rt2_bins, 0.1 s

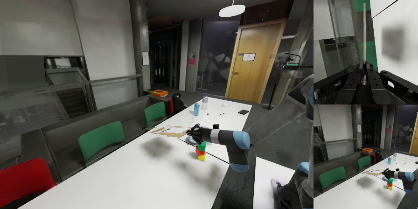R 542 101 281, 93 -12 -35, -33 15 -93, 4. Camera 289 706 720, 61 -71 -36, -76 -65 -2

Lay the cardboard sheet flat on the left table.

0 122 140 121 127 130 128 254
